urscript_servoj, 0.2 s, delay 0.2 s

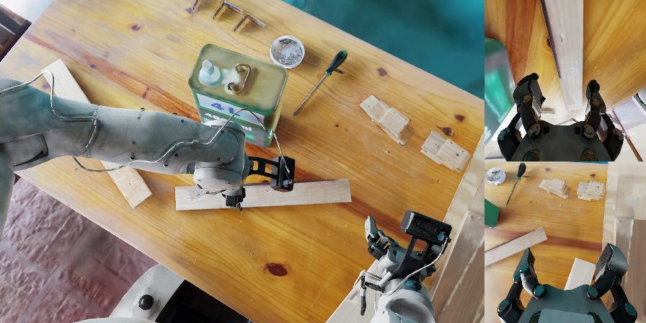R joints -90 -75 90 -126 -73 1 63, 452 -233 132, 79 15 -59, 16 -99 -3, 120. L joints 12 -57 3 -98 18 1 -70, 378 90 49, 5 -11 -99, -91 -42 1, 82. Camera 242 2 878, 22 13 -97, 50 -86 0
servoj([-1.5702, -1.3008, 1.5700, -2.1989, -1.2786, 0.0218, 1.0950]) # right
rq_move(0) # right
servoj([0.2044, -0.9890, 0.0493, -1.7069, 0.3176, 0.0106, -1.2234]) # left
rq_move(80) # left

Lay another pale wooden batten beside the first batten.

servoj([0.1785, -0.7630, 0.0729, -1.8612, 0.3520, -0.1950, -1.1891]) # left
rq_move(79) # left
